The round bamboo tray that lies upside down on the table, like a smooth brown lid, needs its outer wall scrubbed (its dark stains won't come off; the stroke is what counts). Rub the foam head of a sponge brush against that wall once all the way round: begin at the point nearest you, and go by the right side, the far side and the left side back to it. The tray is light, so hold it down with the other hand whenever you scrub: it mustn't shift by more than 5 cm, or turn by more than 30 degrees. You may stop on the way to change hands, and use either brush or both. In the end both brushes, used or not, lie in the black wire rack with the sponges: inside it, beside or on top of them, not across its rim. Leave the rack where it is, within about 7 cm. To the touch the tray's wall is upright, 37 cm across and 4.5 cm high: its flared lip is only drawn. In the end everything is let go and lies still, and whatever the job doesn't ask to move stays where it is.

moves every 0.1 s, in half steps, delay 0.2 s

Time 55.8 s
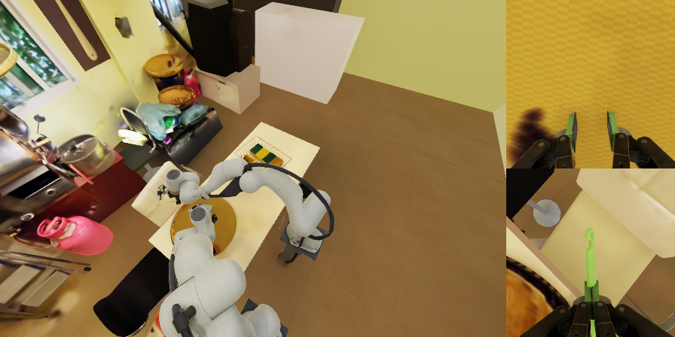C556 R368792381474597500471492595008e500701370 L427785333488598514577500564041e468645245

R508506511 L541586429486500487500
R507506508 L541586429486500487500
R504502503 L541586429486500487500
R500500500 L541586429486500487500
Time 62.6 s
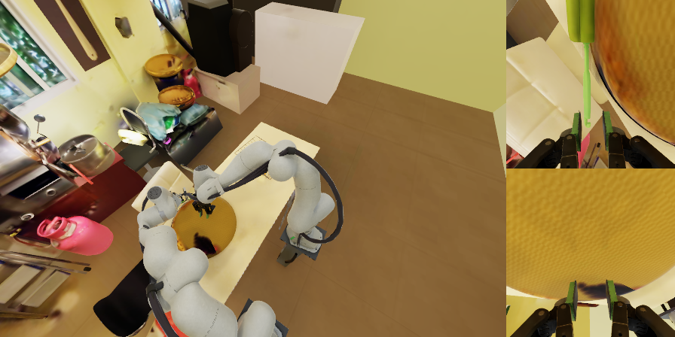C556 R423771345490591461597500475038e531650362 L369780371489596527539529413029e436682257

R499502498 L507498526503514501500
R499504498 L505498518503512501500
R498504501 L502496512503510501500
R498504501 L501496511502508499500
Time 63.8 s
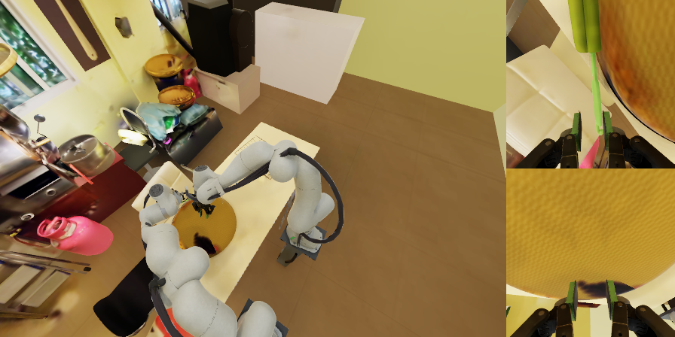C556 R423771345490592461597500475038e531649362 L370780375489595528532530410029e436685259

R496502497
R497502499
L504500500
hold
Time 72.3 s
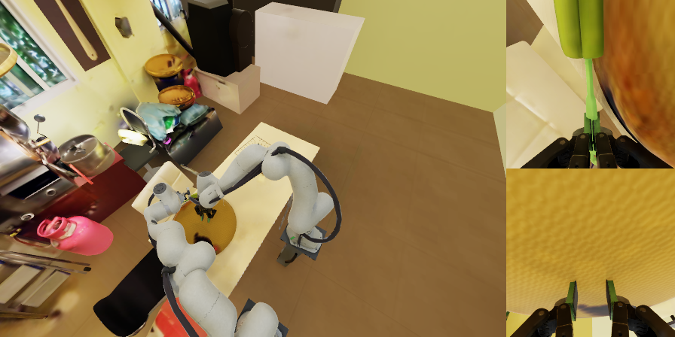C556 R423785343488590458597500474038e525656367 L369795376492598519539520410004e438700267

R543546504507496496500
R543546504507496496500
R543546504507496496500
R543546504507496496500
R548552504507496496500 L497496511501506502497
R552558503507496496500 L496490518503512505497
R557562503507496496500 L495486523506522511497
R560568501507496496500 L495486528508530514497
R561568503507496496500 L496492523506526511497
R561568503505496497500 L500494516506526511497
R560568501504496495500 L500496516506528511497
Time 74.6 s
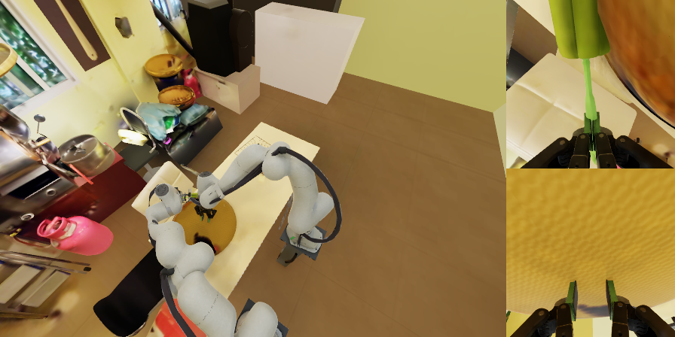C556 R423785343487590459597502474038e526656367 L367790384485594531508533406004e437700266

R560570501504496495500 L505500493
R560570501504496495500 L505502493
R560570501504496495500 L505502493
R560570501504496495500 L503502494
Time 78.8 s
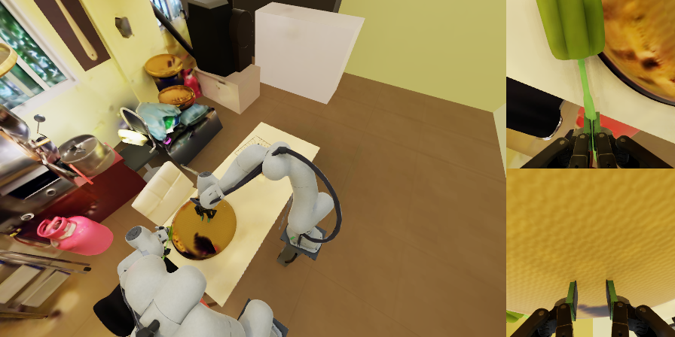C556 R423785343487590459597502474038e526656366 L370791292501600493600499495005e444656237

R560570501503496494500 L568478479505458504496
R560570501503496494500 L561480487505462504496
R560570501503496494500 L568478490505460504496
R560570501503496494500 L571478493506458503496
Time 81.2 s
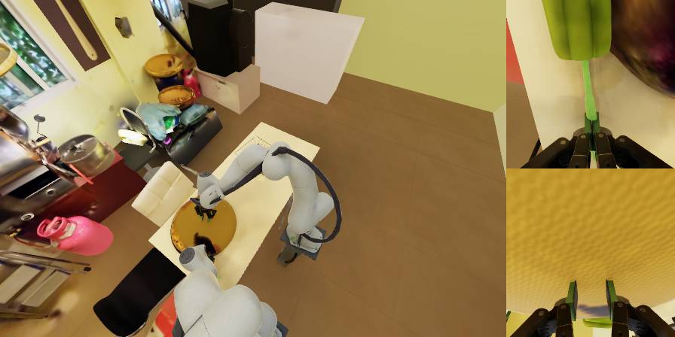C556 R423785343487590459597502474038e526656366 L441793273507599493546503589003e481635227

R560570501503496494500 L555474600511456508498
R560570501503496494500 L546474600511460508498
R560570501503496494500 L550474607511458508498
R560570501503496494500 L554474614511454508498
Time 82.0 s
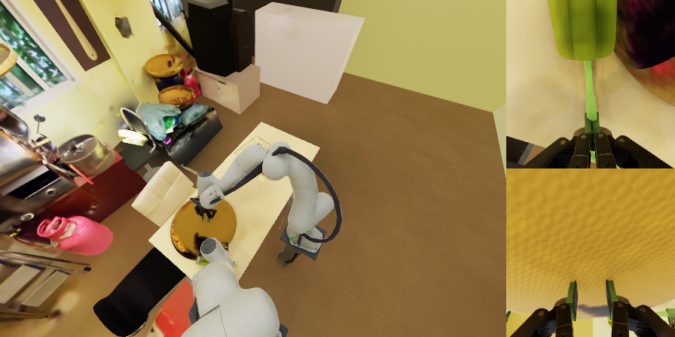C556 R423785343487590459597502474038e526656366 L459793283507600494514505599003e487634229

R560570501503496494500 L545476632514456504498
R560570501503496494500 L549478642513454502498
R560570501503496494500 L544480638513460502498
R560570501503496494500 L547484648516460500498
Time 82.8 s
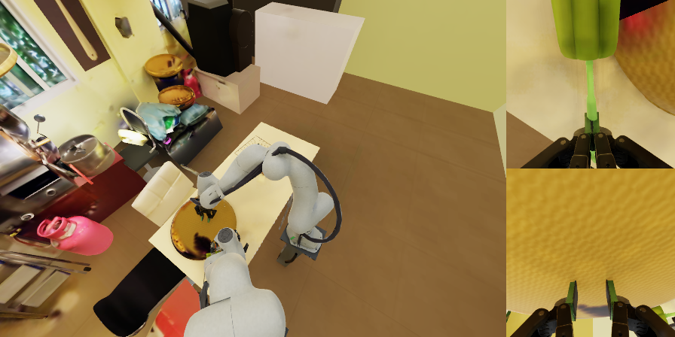C556 R423785343487590459597502474038e526656366 L473791298503600499477502597003e490635231

R560570501503496494500 L539492654519460497498
R560570501503496494500 L534490641518468495498
R560570501503496494500 L532492633516472496498
R560570501503496494500 L529492639516468496498
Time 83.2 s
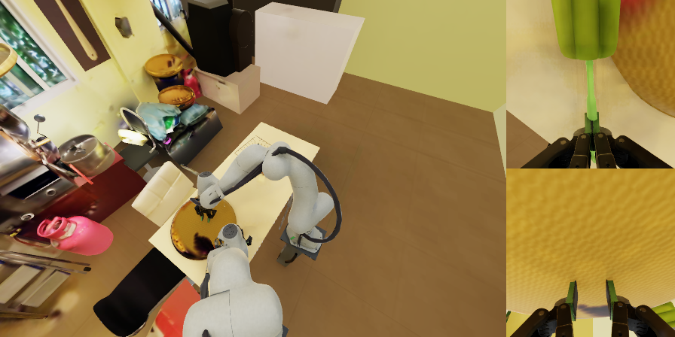C556 R423785343487590459597502474038e526656366 L478791308502600503462498593003e488636235

R560570501503496494500 L528492656518460495498
R560570501503496494500 L525492641518468495498
R560570501503496494500 L523494633515472494498
R560570501503496494500 L521496642517468493498
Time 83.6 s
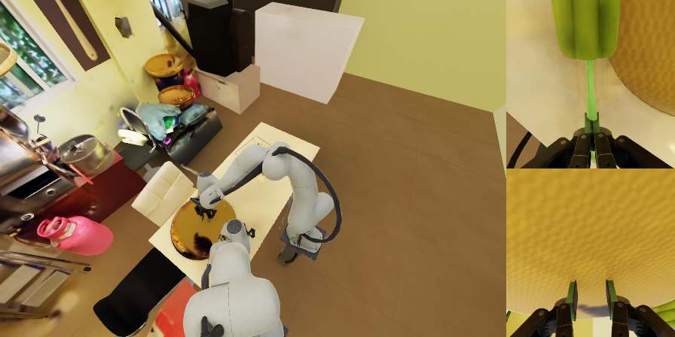C556 R423785343487590459597502474038e526656366 L481790315502600507452495588003e487637239

R560570501503496494500 L518494652518462495498
R560570501503496494500 L518492657518462495498
R560570501503496494500 L517494639516472496498
R560570501503496494500 L513494632515476494498
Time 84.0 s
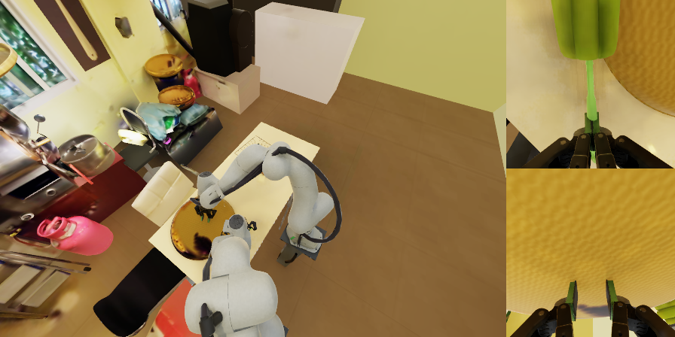C556 R423785343487590459597502474038e526656366 L482790324502599510440493580003e486639243

R560570501503496494500 L508494626516478496498
R560570501503496494500 L506492622516478496498
R560570501503496494500 L506492620514478497498
R560570501503496494500 L508492614514482497498
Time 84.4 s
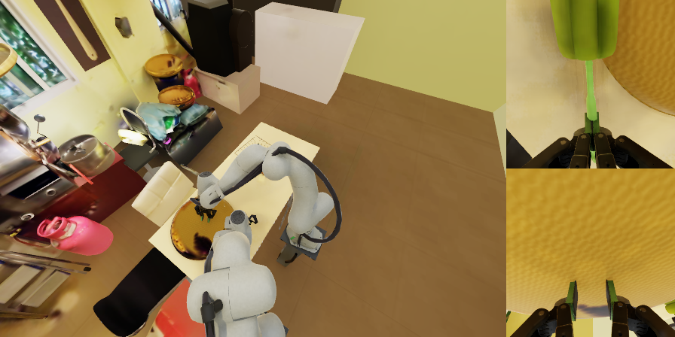C556 R423785343487590459597502474038e526656366 L483791331502599513432492573003e486641247

R560570501503496494500 L509492612514484497498
R560570501503496494500 L507492608514484497498
R560570501503496494500 L506492606512484498498
R560570501503496494500 L508492605512484498498
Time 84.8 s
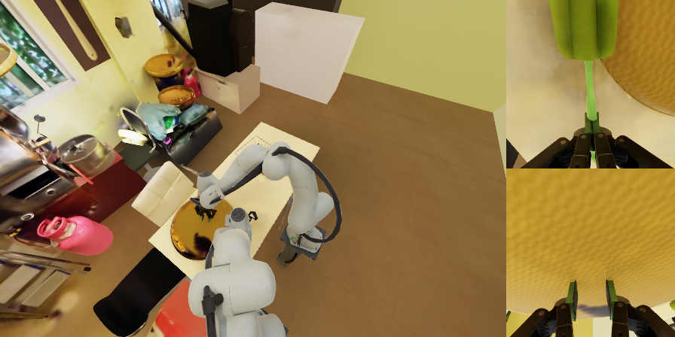C556 R423785343487590459597502474038e526656366 L484791336502599515427491568003e486643250

R560570501503496494500 L508492601512488498498
R560570501503496494500 L508492594512490498498
R560570501503496494500 L507492587511492499498
R560570501503496494500 L505492584511492499498
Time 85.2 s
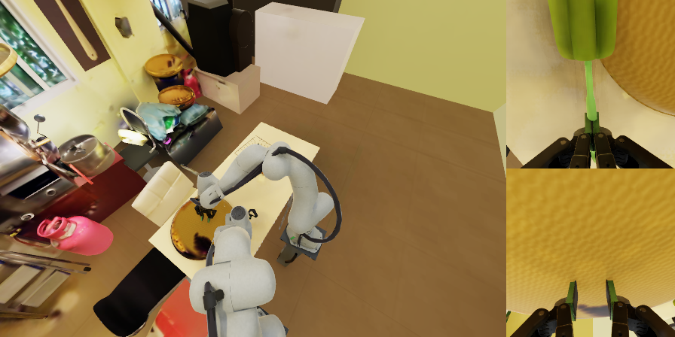C556 R423785343487590459597502474038e526656366 L484791339502599516425491566003e486643251

R560570501503496494500 L507492583511492499498
R560570501503496494500 L507492583511492499498
R560570501503496494500 L505490579511494499498
R560570501503496494500 L502488570511496499498
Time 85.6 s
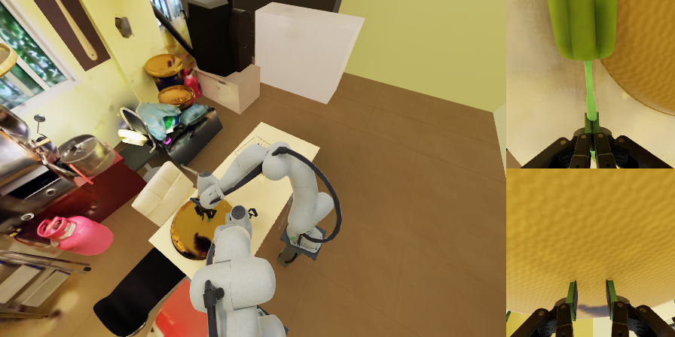C556 R423785343487590459597502474038e526656366 L484791340502599516424491565003e486644252

R560570501503496494500 L496484559509498500498
R560570501503496494500 L493482545509500500498
R560570501503496494500 L491482530507500501498
R560570501503496494500 L494484517
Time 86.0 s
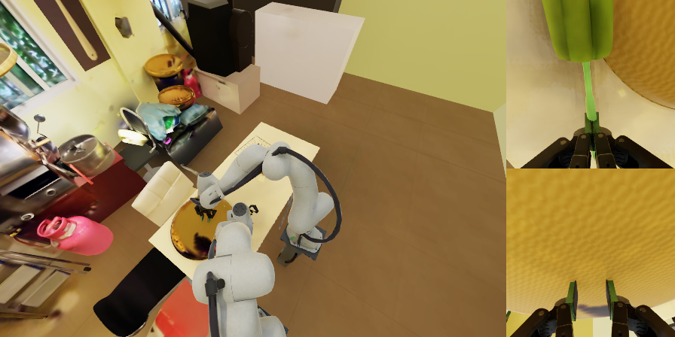C556 R423785343487590459597502474038e526656366 L485792347502598519422490562003e486646256

R560570501503496494500 L495486507
R560570501503496494500 L495488503
R560570501503496494500 L496490500
R560570501503496494500 L496490500
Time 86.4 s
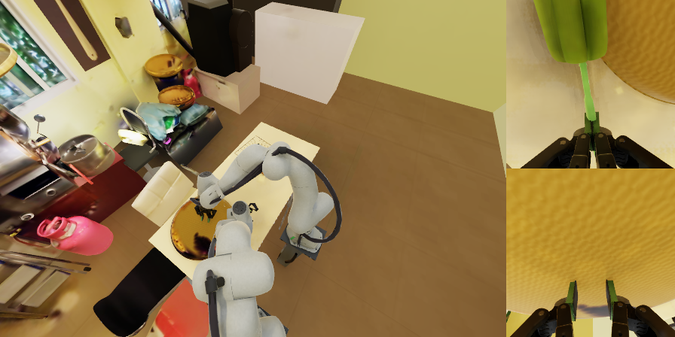C556 R423785343487590459597502474038e526656366 L485791349502598520422489562003e486647257

R560570501503496494500 L496490500
R560570501503496494500 L510496492
R560570501503496494500 L522502486
R560570501503496494500 L536508478
R560570501503496494500 L544516469
R560570501503496494500 L535516465
R560570501503496494500 L523516462
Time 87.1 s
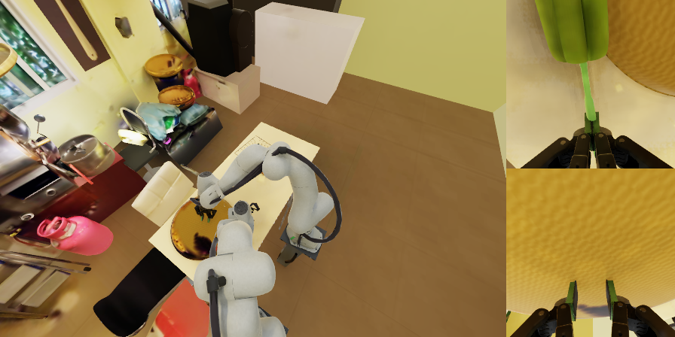C556 R423785343487590459597502474038e526656366 L488790351502598522423487563003e487647257

R560570501503496494500 L510514465496498500526
R560570501503496494500 L504514466496496500527
R560570501503496494500 L504514466496496500525
R560570501503496494500 L506512469495496498514
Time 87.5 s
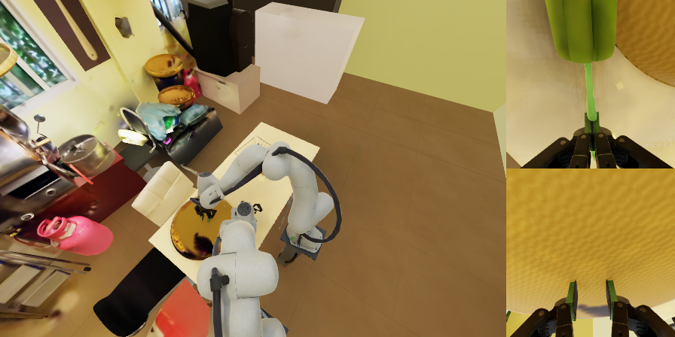C556 R423785343487590459597502474038e526656366 L491791350502597523424487564009e489647257

R560570501503496494500 L506506478
R560570501503496494500 L505498488
R560570501503496494500 L504494495
R560570501503496494500 L504492498
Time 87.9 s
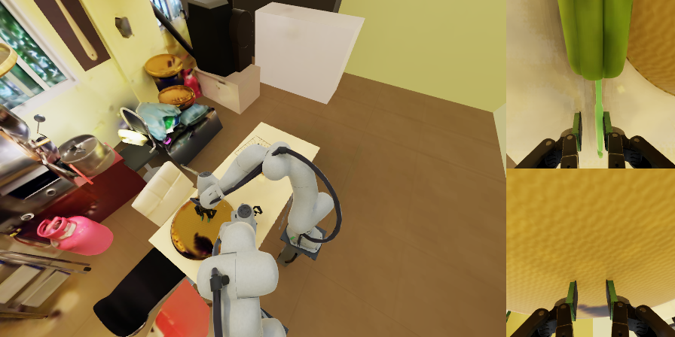C556 R423785343487590459597502474038e526656366 L491793346502598521423488563029e489647257

R560570501503496494500 L504492498
R560570501503496494500 L504492498
R560570501503496494500 L502492499
R560570501503496494500 L499492498
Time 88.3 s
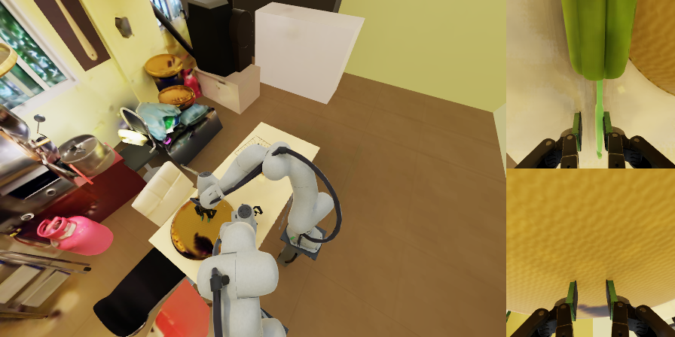C556 R423785343487590459597502474038e526656366 L491793346502598521423488563029e489647257

R560570501503496494500 L497466490
R560570501503496494500 L495438482
R560570501503496494500 L493414474
R560570501503496494500 L493422474
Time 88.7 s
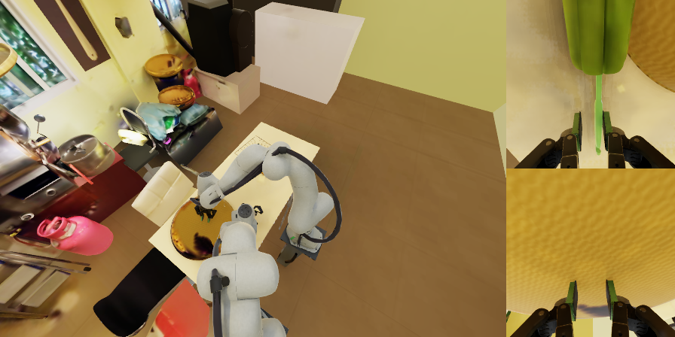C556 R423785343487590459597502474038e526656366 L492792347502598521423488563029e489646255

R560570501503496494500 L482426460496510502500
R560570501503496494500 L471434447495518503500
R560570501503496494500 L462436439495522503500
R560570501503496494500 L469450451496518502500
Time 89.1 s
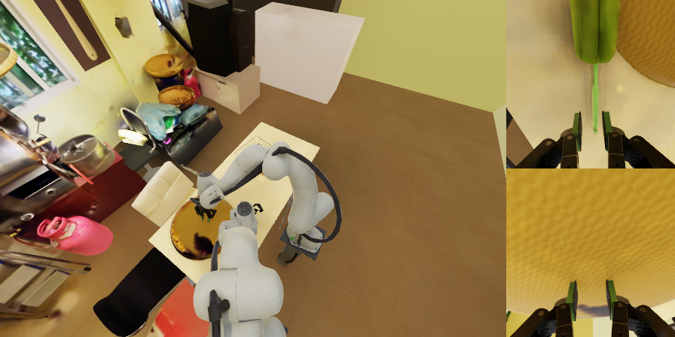C556 R423785343487590459597502474038e526656366 L490780343501598520423488563029e490640245

R542546502503496494500 L464460447496518502500
R523524501503496494500 L458468441496520500500
R505502502503496494500 L449472432496524500500
R501498502503496494500 L457478446497520499500
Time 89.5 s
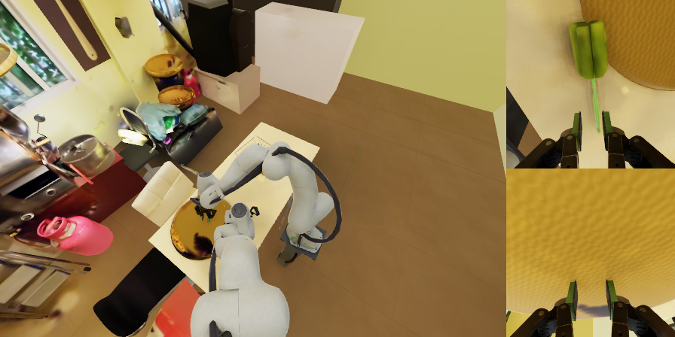C556 R423785343487590459597502474038e526656366 L485773335501598517429489569029e492636235

R510474501508500493500 L453476444498520501500
R519448501510504492500 L450474443496520502500
R531426503513508491500 L444470435496522500500
R536426503512508489500 L454474450497518499500
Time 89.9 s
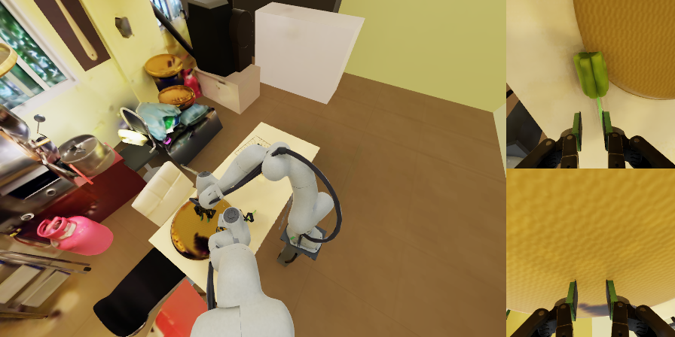C556 R422784343488590459597502474038e525655366 L477770326502599514435490576029e494634227

R564442501515512490500 L453472448499520498506
R596466500518516488500 L451470445500522500506
R623486499519520485500 L445470437497524499506
R611494503518518488500 L456472449500520500500
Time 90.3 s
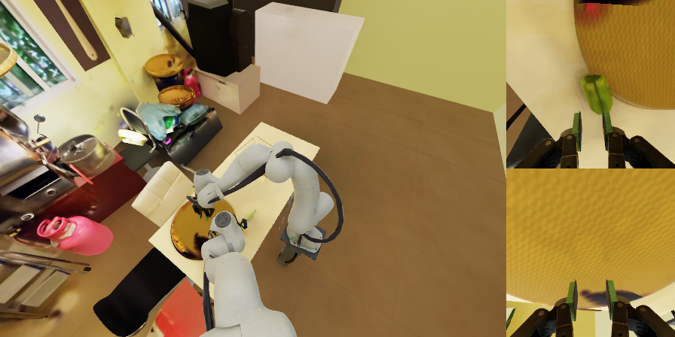C556 R423777343488592463596501472038e529651361 L470767317502599511442492581032e495632220

R613496506521520488500 L453470448500520500514
R616496507522522490500 L451470445498522501513
R622498506524524489500 L443468438498524501513
R605496508523520492500 L450472450498520501500
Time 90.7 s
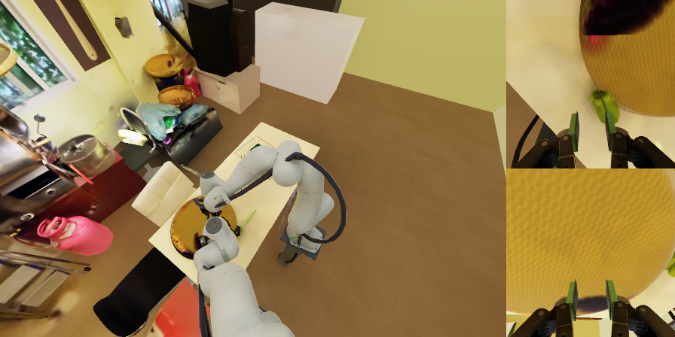C556 R435777342491594468594497465038e534644354 L462765308502600509449494586042e497632213

R609494511523522492500 L446470448499522503514
R613494511525522491500 L444470444497524504513
R623498512525524491500 L438468436497526504512
R605496513523520492500 L447472449499522503500
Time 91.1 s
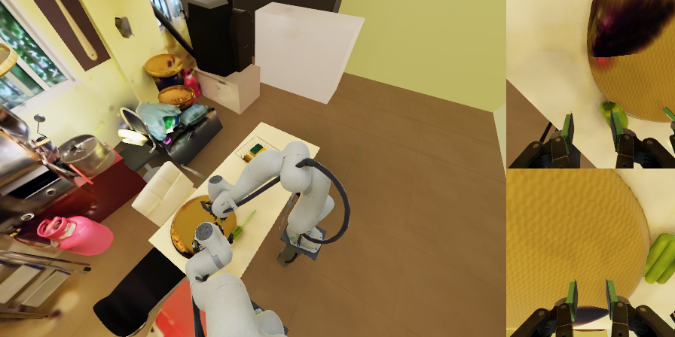C556 R446778341493596475591496458038e540639346 L455762300503600506456496590055e499632207

R607496516526522493500 L446470448499522503513
R610496517527522492500 L444468444497524504513
R615498514527524492500 L439468440497526504512
R602498515526520493500 L445470450499522503500
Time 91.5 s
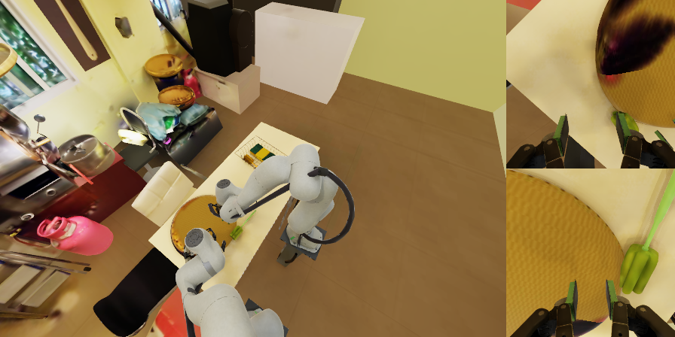C556 R458780340495598481587495450038e546636337 L448759291503600503464498593068e501632202

R594496517524518494500 L451472456500520504514
R584494516522518495500 L456476462500518504514
R577494515520516496500 L461478467499518503513
R569494514521514497500 L466480471499516503500
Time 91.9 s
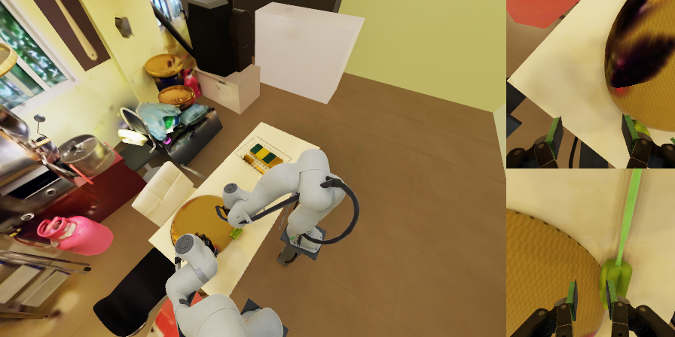C556 R470781340498599488583495444038e552634329 L441756283502600501472499596081e503633199

R561494515520512498500 L469480476501516502500
R554494516518512499500e550498445 L472480481501514502500
R550492516517512498500 L472482483501512502500
R547492515515510499500 L473482485501512502500
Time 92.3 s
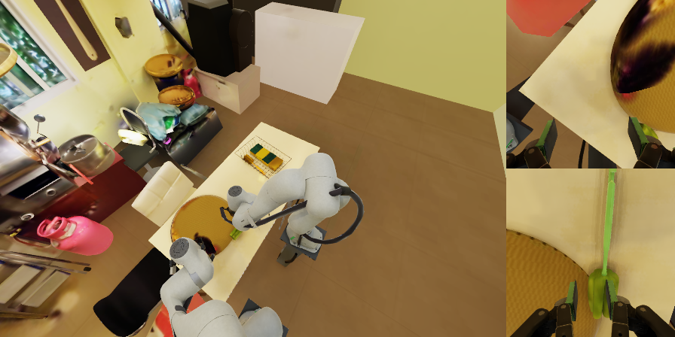C556 R476781340499600492580496440038e556633323 L437755278501600500476500597088e504633197

R544492517515510499500 L473482485501512502500
R545492519515510499500 L473482485501512502500
R540492519515508499500 L476482490501510502500
R534490520513508499500 L481482494501510502500
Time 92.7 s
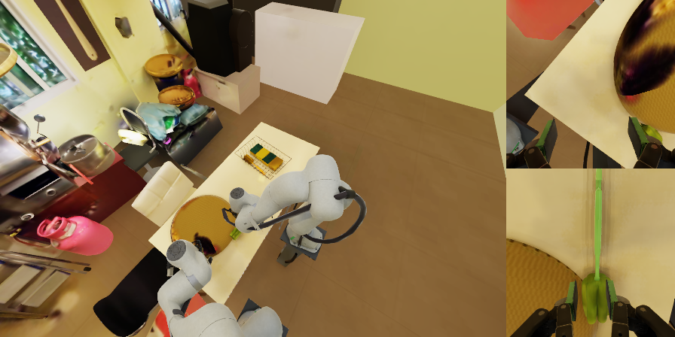C556 R480782340500600494578496438038e558633321 L435754275501600499479501598088e504634196

R528490519512506500500 L483484498503508501500
R526490518512506500500 L484484500503508501500
R526490518512506500500 L484484500503508501500
R526492518512506500500 L485486501503508501500
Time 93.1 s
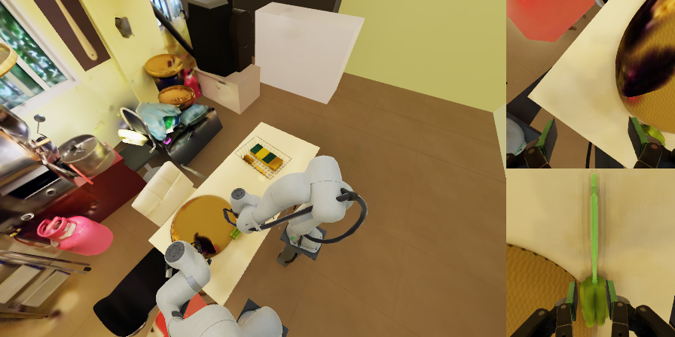C556 R481782340500600495578497437038e559633320 L435754275501600499480501598088e505634196

R522490515512504500500 L485486501501506502500
R512488514510502501500 L488488502
R504488511506502503500 L493492504
R499492507 L496496502
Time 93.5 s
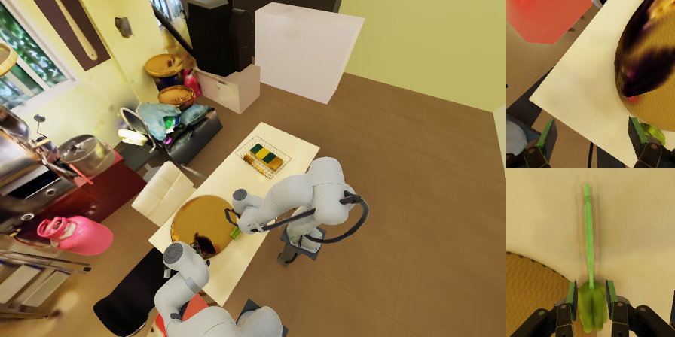C556 R484782341501600498577498436038e561633318 L433753274500600500482500598088e505634195

L498500501
hold
R496504497
R497504495
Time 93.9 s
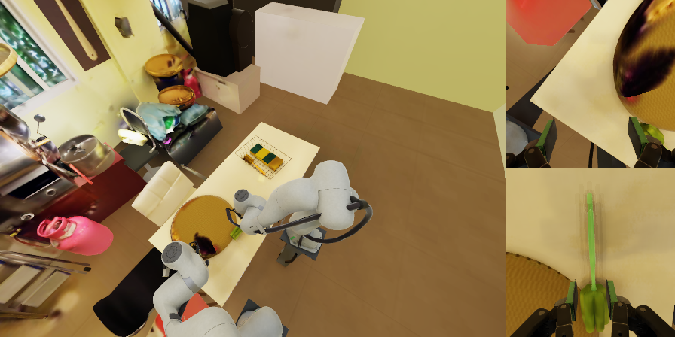C556 R485780342500600501576501435038e564633314 L433752274500600500483500599088e505634195

R497506495
R497506495
R497506495
R497506495
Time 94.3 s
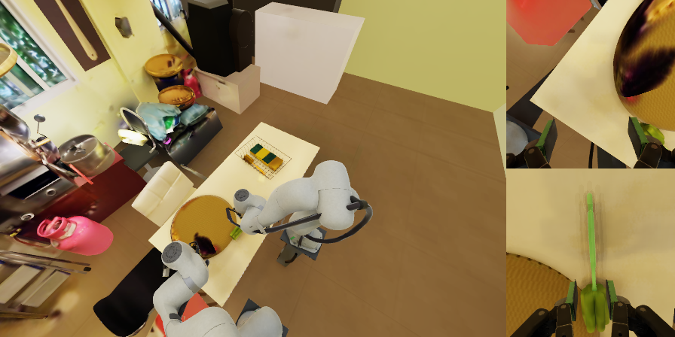C556 R485780343499600501576501435038e564633314 L433752274500600500483500599088e505634195

R497506495
R497506495
R497504495
R496504497
R495502498
R496500500
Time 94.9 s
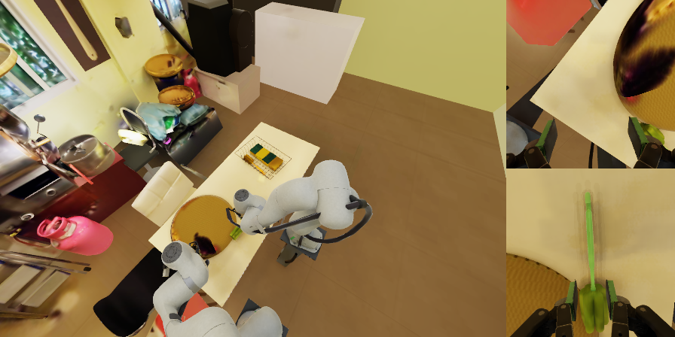C556 R485781342500600500576500435038e563633315 L433752274500600500483500599088e505634195

R496498500
R496496500
R496496500
hold
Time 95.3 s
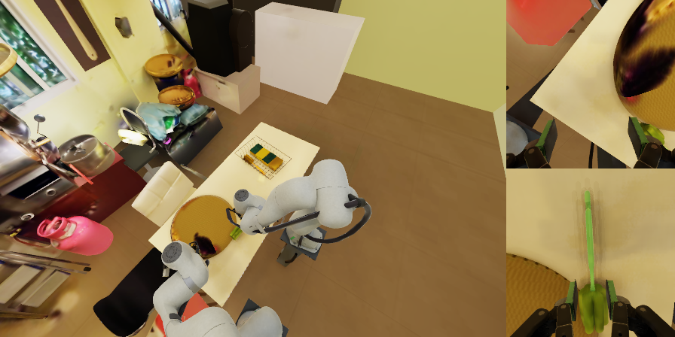C556 R485781342500600500576500435038e563633316 L433752274500600500483500599088e505634195

hold
hold
hold
hold
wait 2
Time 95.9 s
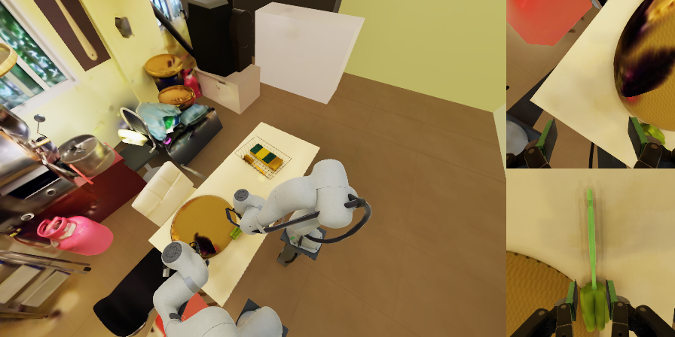C556 R484781342499600500576501435038e563633316 L433752274500600500483501599088e505634195

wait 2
R515518515492498490500
R523530529488498482500
R523534533486498483500
R514542529491498487500
R505546518493498492500
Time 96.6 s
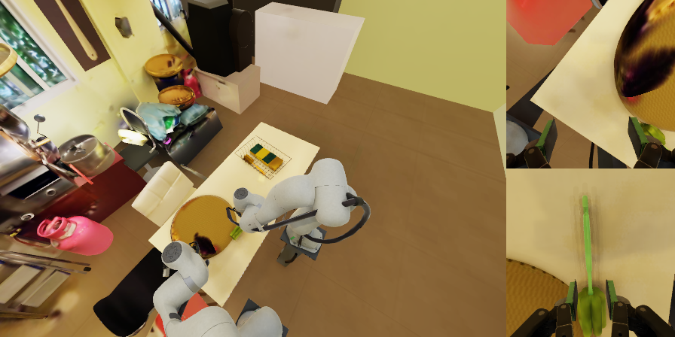C556 R487782343503600497576495435038e561633318 L433752274500600499483501599088e505634195

R502544508
R498538505
R496532505
R496524505
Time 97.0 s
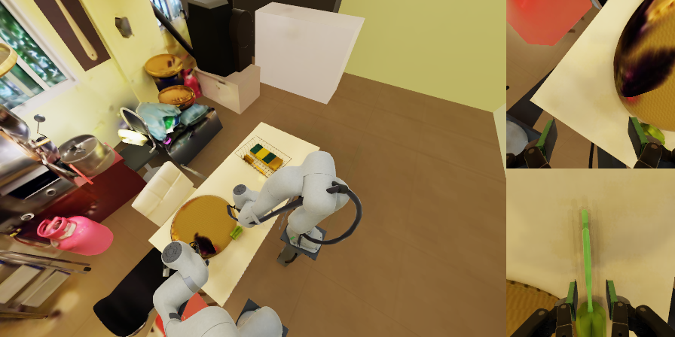C556 R489788346508599491576488436038e554633326 L433752274500600500483501599088e505634195

R496520505
R494520506505500502500
R494522506505500502500
R496524505
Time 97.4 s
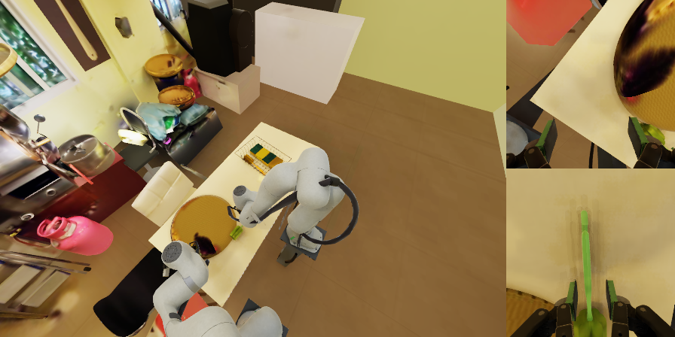C556 R489791345509599491576487437038e551634331 L433752274500600499483501599088e505634195

R495520503
R495514503
R495508503
R494504506505502502500
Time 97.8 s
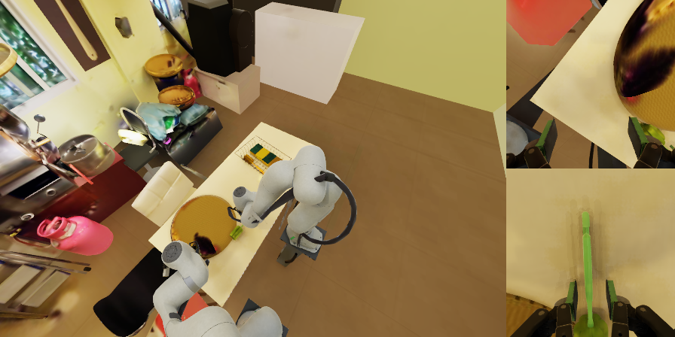C556 R489793345509599491577487437038e549635335 L433752274500600499483501599088e505634195

R494504506505502502500
R494504506505502502500
R496504505
R498504501
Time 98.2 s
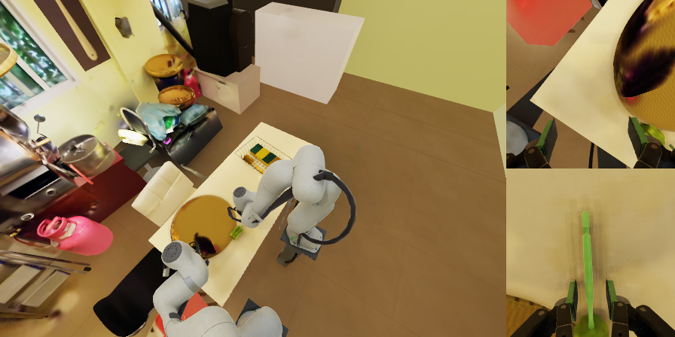C556 R489794346509599492576488436038e548635336 L433752274500600500483501599088e505634195

hold
hold
hold
hold
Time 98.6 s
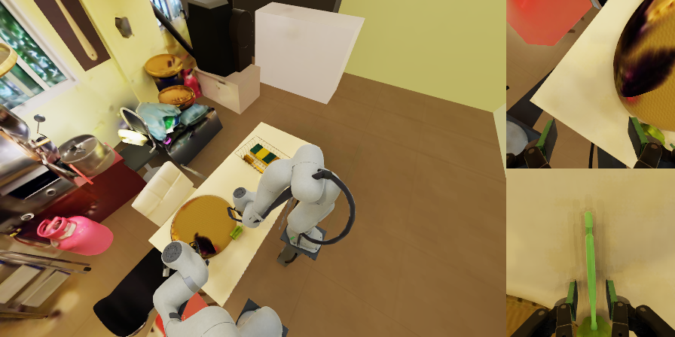C556 R488794346508599493576489436038e548635337 L433752275500600500483500599088e505634195

hold
R500498500501500502462
R500498500501500502462
R502498499500500500463
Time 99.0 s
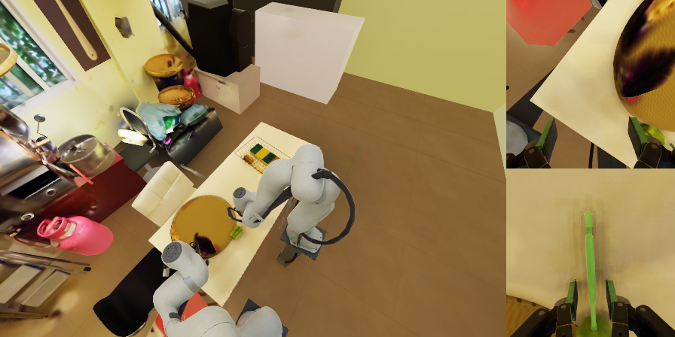C556 R488795346508599493576489436038e548635337 L433752275500600500483500599088e505634195

R504498498500500500478
R504498498500500500493
hold
R504498500
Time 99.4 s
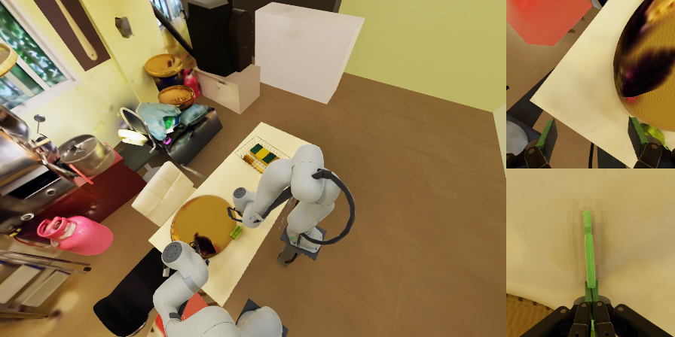C556 R488794346508599493576489436001e548635337 L433752275500600500483500599088e505634195

R504498500
R504498500
R503498501
hold
hold
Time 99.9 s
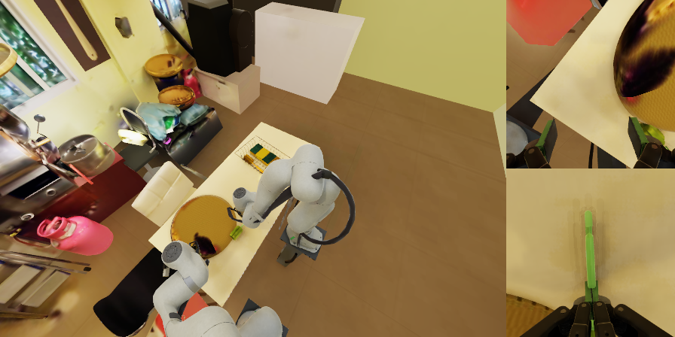C556 R488795346508599493576489436001e548635337 L433752275500600500483500599088e505634195

R505460522501492502500
R510422543501484502500
R519416572505476502500
R520420594510470501500
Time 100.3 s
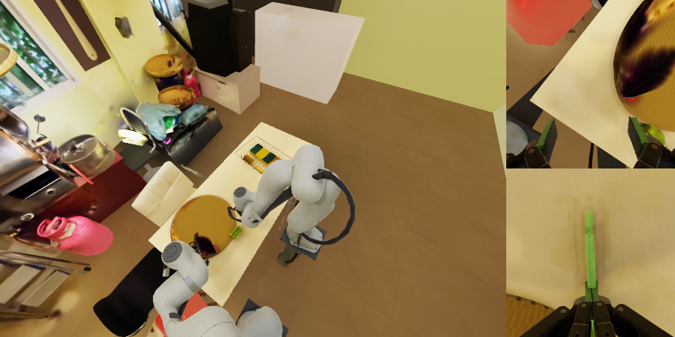C556 R488794346507599490576488437001e549635335 L433752275500600500483500599088e505634195

R523434599508470502500
R519458572503478501500
R520470569500478500500
R520474574497476499500
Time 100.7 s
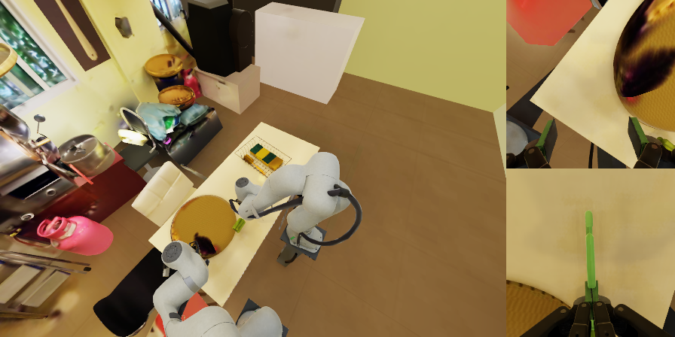C556 R491783359506600495585492448001e557633324 L433752275500600500483500599088e505634195

R522472586499472498500
R516474571499478498500
R516470578501476497500
R518468583501472497500
